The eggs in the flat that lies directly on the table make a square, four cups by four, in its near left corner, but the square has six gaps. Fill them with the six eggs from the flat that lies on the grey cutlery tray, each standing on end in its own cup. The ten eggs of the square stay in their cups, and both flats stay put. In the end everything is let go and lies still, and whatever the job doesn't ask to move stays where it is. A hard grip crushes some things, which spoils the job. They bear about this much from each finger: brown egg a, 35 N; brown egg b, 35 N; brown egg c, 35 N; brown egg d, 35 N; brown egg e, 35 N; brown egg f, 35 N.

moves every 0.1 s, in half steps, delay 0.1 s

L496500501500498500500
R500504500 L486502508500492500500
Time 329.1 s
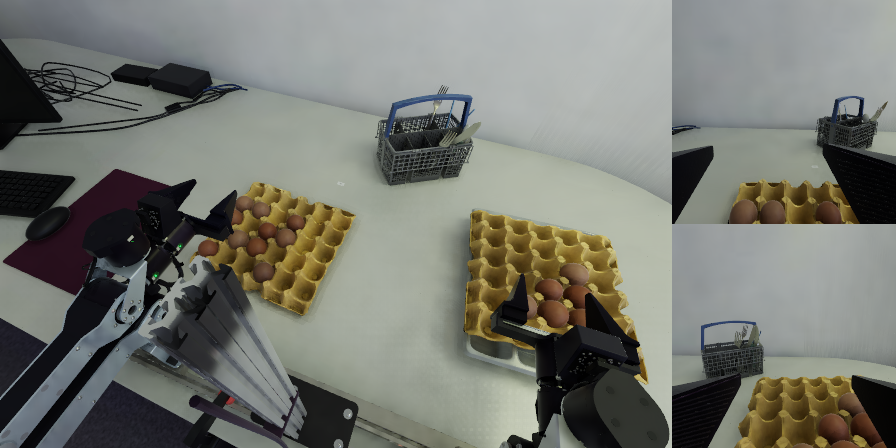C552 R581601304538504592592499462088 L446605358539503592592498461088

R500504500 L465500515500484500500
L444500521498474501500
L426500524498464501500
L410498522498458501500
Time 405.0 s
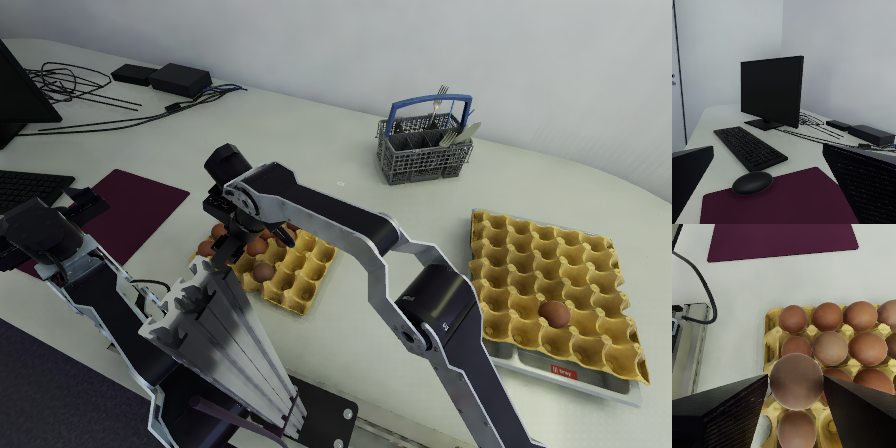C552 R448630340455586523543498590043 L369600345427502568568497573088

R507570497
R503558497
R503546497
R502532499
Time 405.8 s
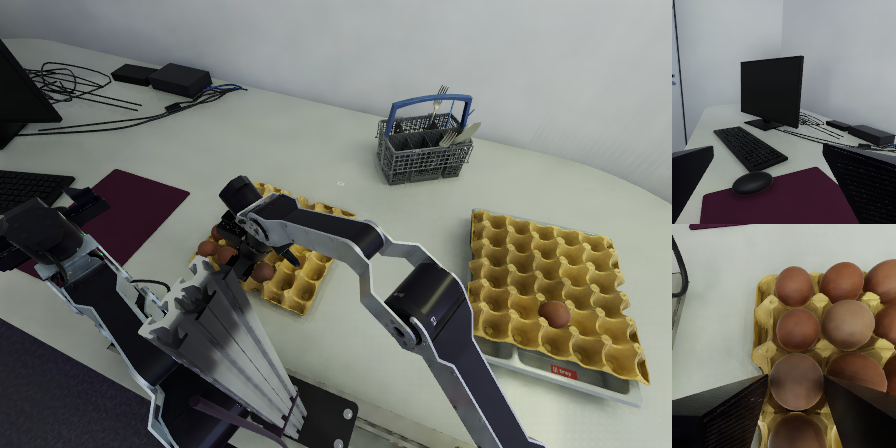C552 R448644340456587522543498590043 L369600345427502568568497573088

R500506500500498500507
R502504499
R503504501
R503504501
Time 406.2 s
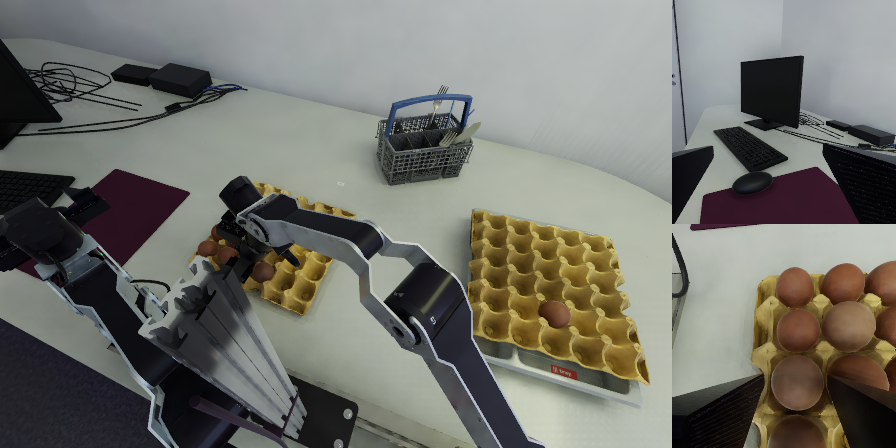C552 R448644340456587522542498591050 L369600345427502568568497573088

R503504501
hold
R500498500
R500494500
R500484500
R500476500
R500458500
R498444501
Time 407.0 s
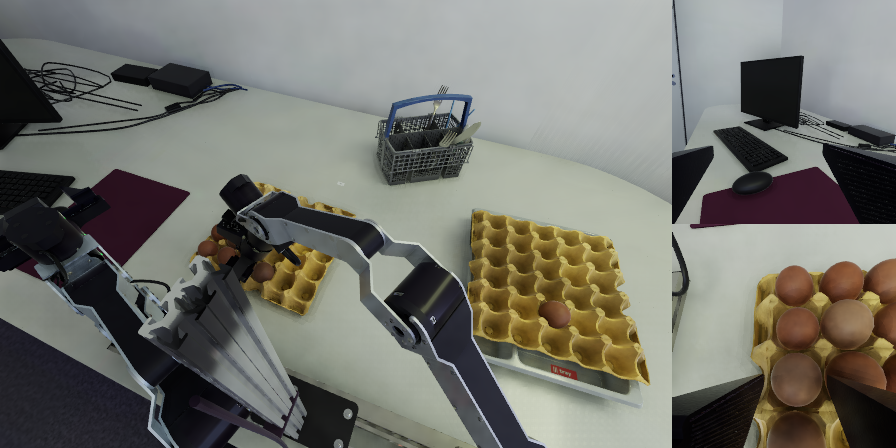C552 R449643340457588521542499591050 L369600345427502568568497573088

R497452503
R494470502
R497490499
R499496498
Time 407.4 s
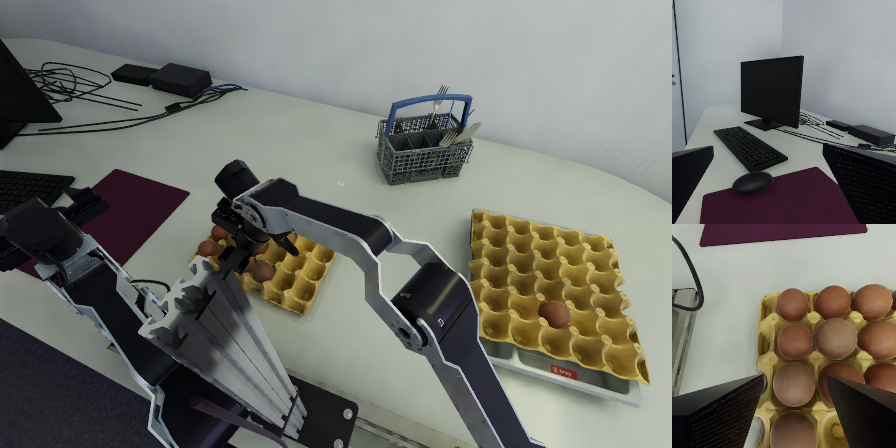C552 R448636341455587522542498591050 L369600345427502568568497573088

hold
R501496497
R499498498
hold
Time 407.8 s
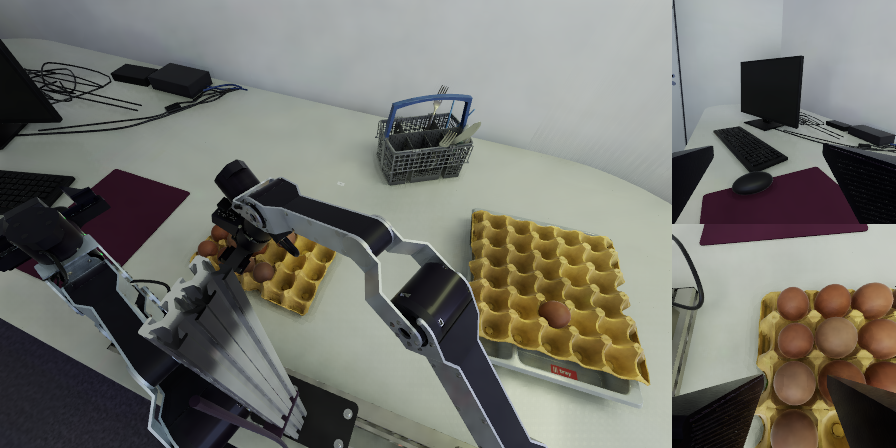C552 R449636341456587522542498591050 L369600345427502568568497573088

R508498503500502500500
R531492518500508500500
R562482539500516500500
R600470560500524500500
R634462571503530501500
R664458570502536499500
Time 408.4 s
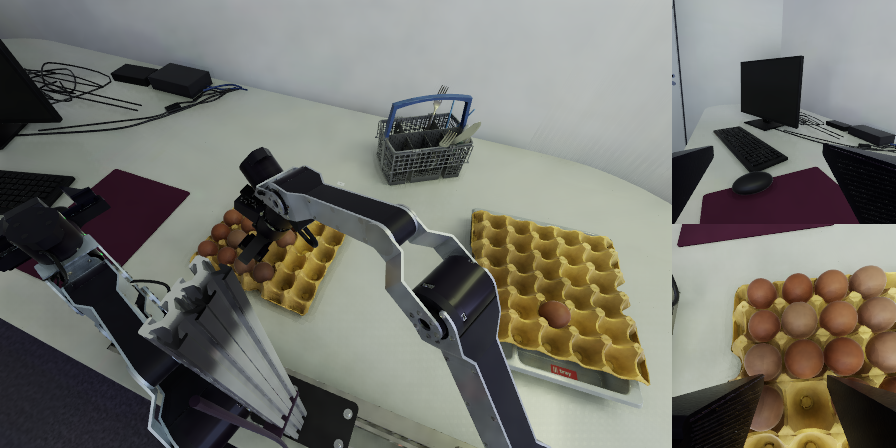C552 R465633350460587527553498585050 L369600345427502568568497573088

R688456561500540500500
R708454547501544502500
R725454528501548502500
R732458503500550500500
